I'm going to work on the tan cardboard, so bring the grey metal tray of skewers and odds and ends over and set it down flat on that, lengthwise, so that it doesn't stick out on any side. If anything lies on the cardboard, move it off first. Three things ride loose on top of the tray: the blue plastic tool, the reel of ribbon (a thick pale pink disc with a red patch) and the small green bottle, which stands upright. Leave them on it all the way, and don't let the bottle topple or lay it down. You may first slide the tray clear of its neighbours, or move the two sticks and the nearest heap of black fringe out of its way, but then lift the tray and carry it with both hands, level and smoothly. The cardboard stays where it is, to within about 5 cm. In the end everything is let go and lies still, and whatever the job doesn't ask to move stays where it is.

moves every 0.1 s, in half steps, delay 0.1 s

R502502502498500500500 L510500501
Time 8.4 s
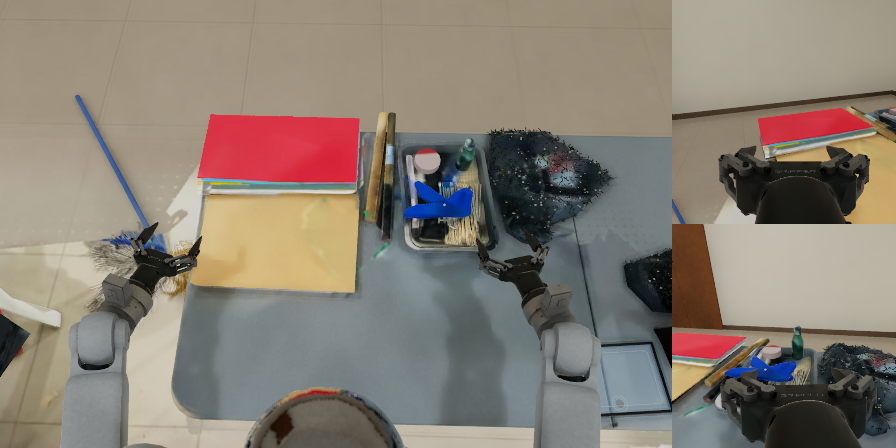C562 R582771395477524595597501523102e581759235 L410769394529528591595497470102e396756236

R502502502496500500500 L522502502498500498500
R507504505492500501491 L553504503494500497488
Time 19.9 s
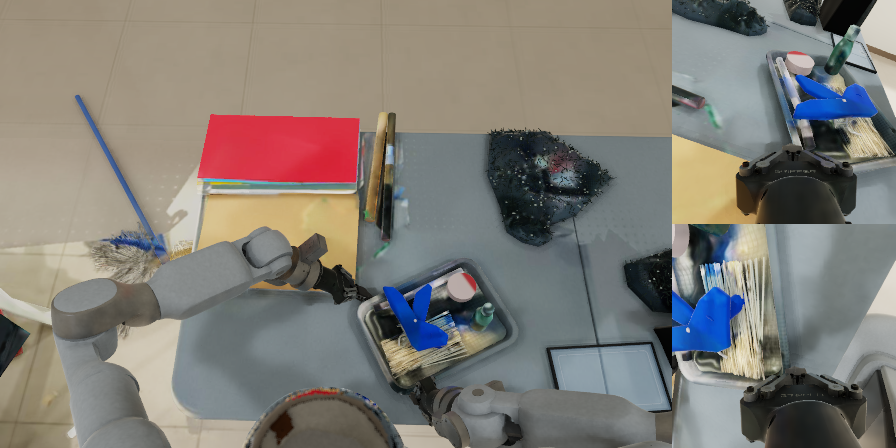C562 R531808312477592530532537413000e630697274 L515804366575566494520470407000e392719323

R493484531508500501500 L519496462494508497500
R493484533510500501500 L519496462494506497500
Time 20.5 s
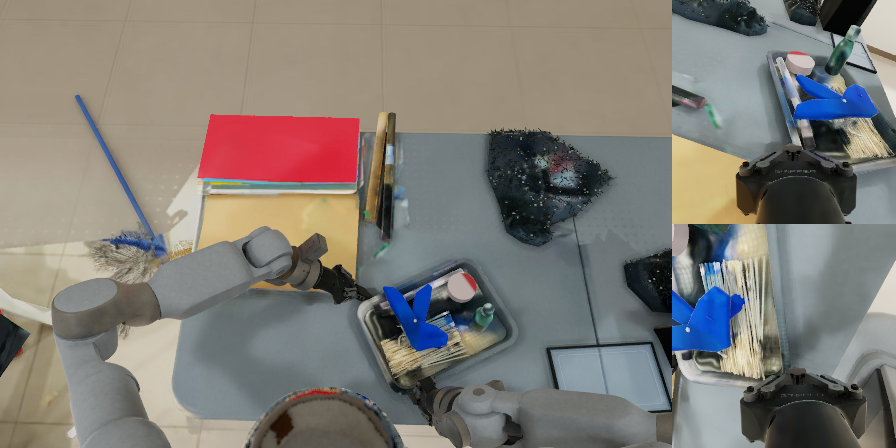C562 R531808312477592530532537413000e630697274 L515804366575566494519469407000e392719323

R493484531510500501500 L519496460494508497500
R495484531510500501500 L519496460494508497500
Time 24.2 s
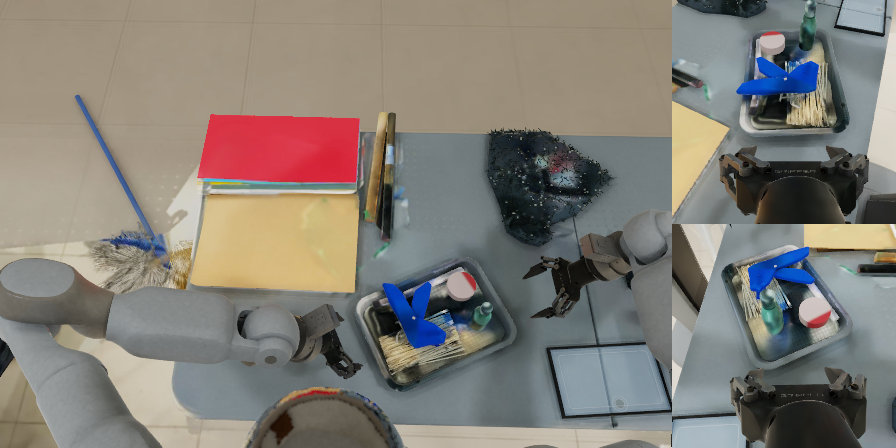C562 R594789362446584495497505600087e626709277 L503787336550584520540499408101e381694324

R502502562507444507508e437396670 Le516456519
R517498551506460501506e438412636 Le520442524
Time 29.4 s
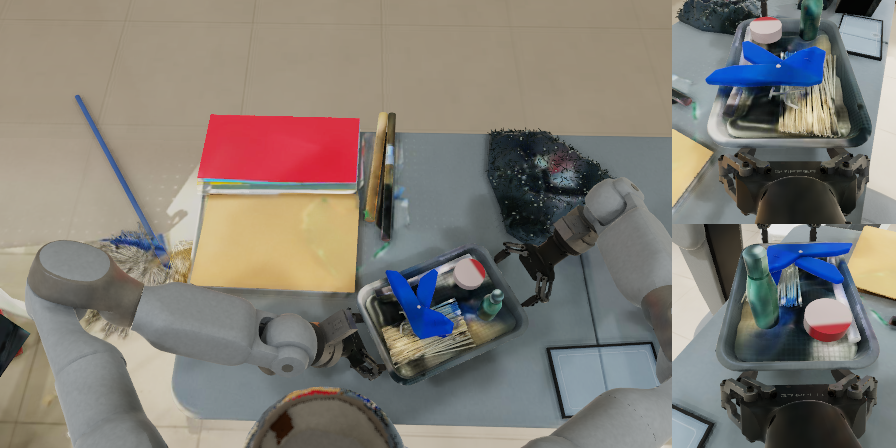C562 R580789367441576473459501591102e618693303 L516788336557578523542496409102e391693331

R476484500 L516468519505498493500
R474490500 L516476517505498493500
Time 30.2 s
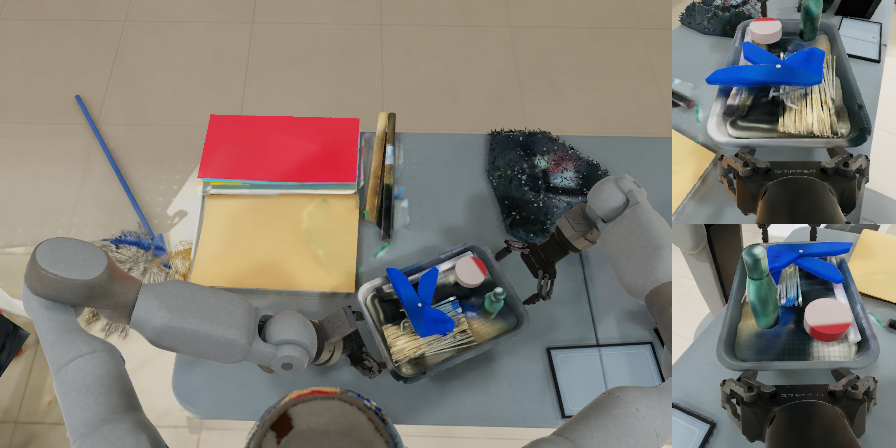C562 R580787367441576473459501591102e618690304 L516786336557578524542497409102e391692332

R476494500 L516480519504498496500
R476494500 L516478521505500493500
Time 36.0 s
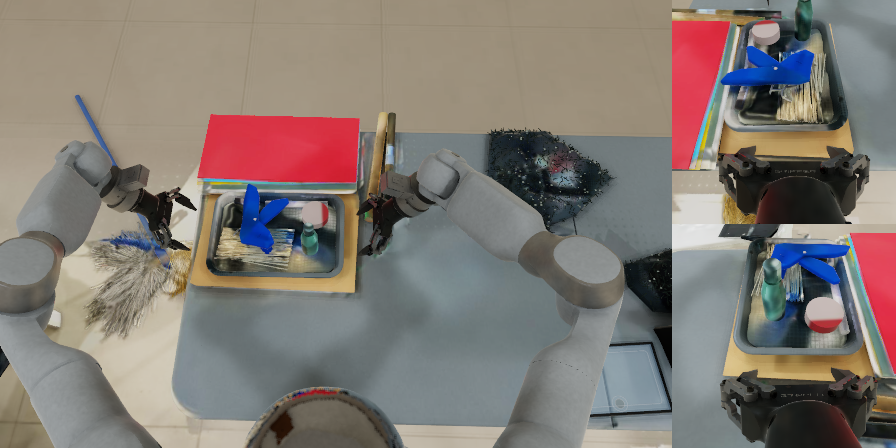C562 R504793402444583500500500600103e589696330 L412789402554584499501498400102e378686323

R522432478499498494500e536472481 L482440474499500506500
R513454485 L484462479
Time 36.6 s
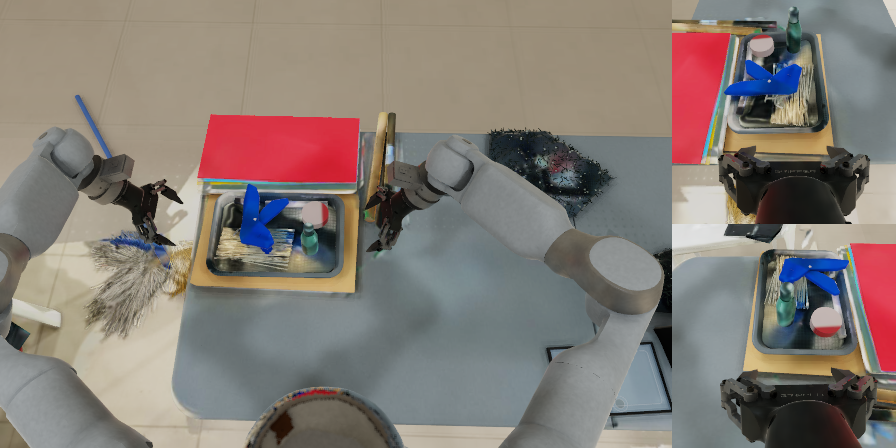C562 R508780398446584499499500600103e596690326 L409776398552586499500499400102e372677316

R504500500 L492504497
R504500502 L492504497
R504500502 L492504497
L492504497
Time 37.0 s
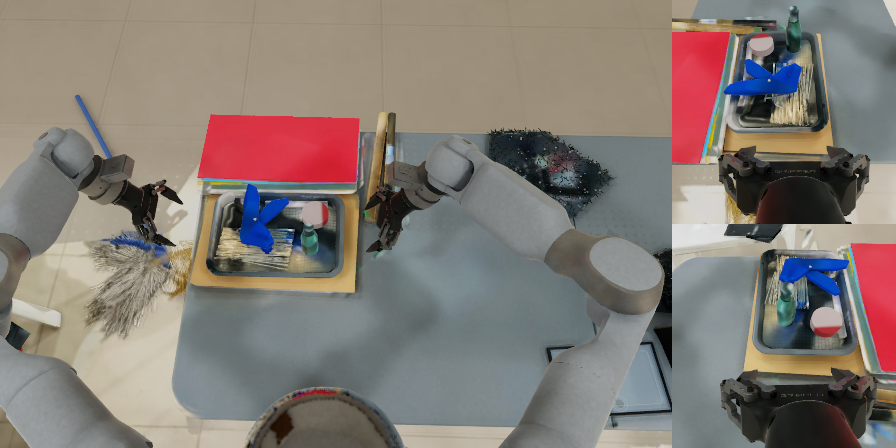C562 R508780398447584499499500600103e596690326 L409776398552586499500499400102e372677316

L494502499
hold
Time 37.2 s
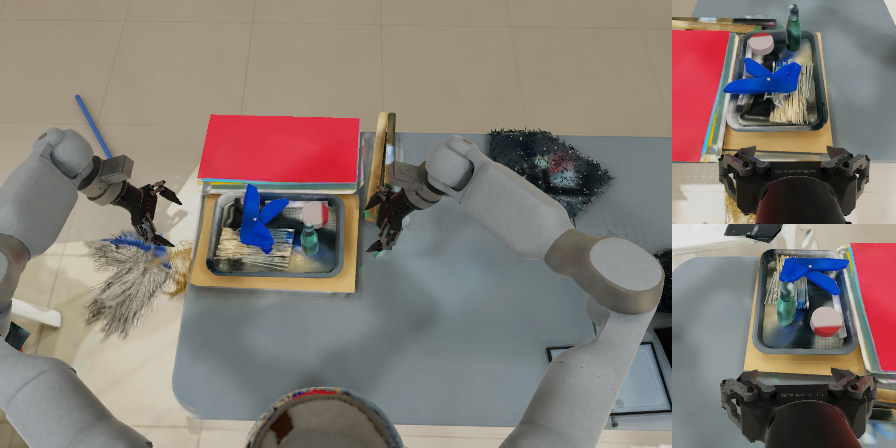C562 R508780398447585499499500600103e596690326 L408776398551586499501498400102e371677316

hold
hold
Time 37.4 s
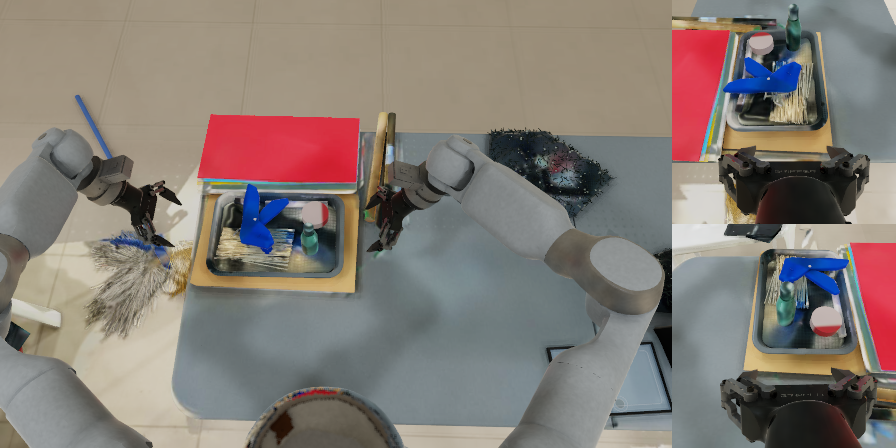C562 R508780398447585499499500600103e596690326 L408776398551586499501498400102e371677316

hold
hold
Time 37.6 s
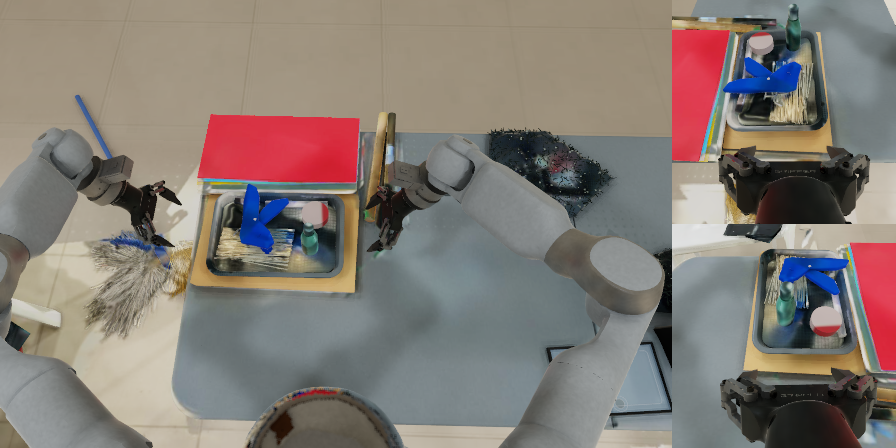C562 R508780398447585499499500600103e596690326 L408776398551586499501498400102e371677316

hold
hold
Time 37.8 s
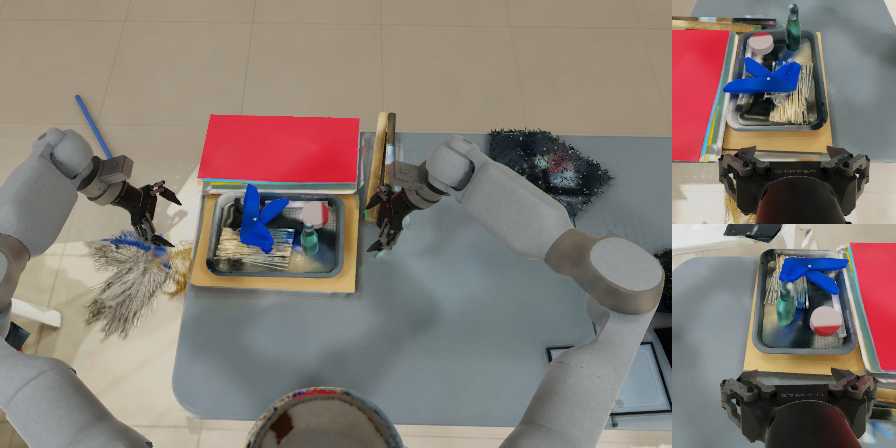C562 R508780398447585499499500600103e596690326 L408776398551586499501498400102e371677316

hold
hold
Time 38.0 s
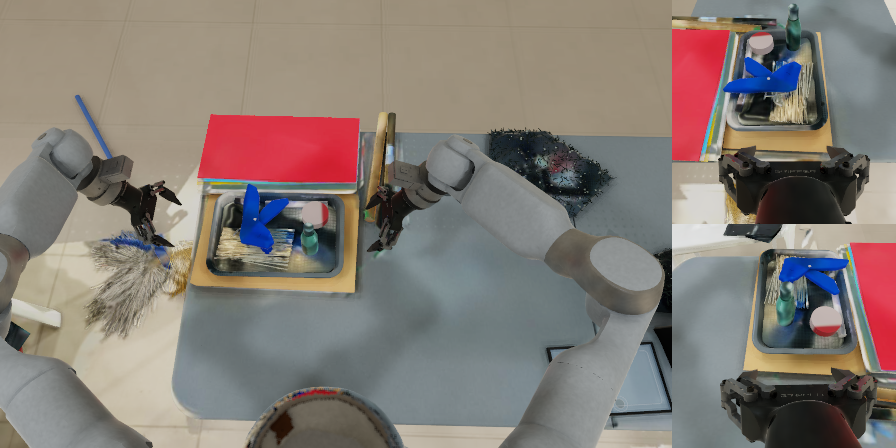C562 R508780398447585499499500600103e596690326 L408776398551586499501498400102e371677316

hold
hold
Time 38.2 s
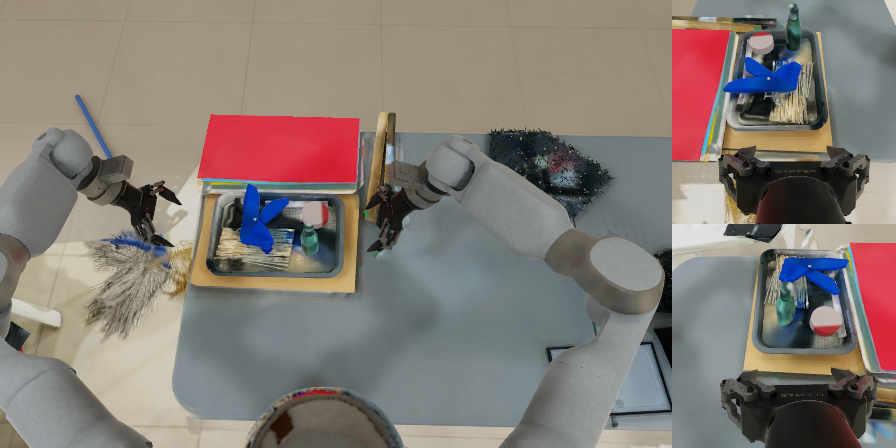C562 R508780398447585499499500600103e596690326 L408776398551586499501498400102e371677316

hold
hold
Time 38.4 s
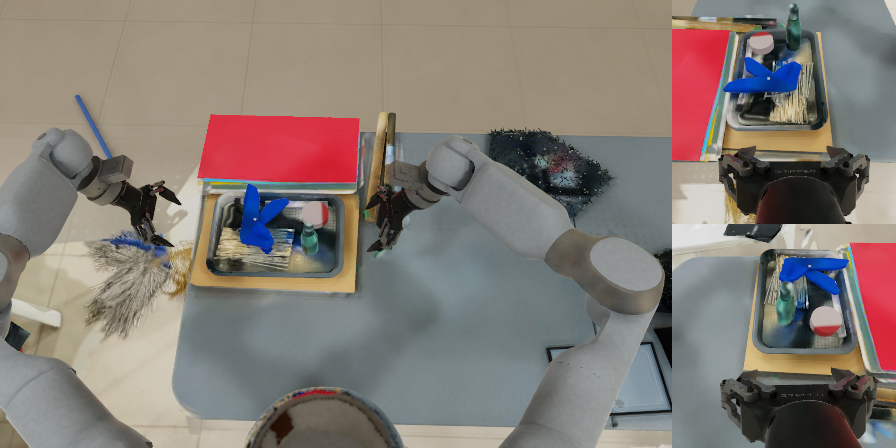C562 R508780398447585499499500600103e596690326 L408776398551586499501498400102e371677316

done
